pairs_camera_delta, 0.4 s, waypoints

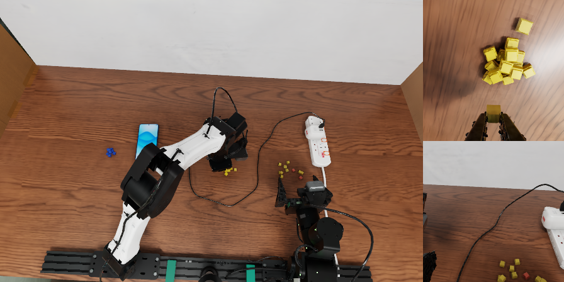R 250 114 751, -5 -82 56, 100 -6 0, 95. L 23 81 905, 0 43 90, 24 88 -42, 7. Camera 884, 2 -46 -89

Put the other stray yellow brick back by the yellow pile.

R: rotation rx=+0.1 ry=+0.0 rz=+0.0 | L: position x=-2 y=+9 z=+5 rotation rx=-0.7 ry=-1.0 rz=-0.1 grip=-7
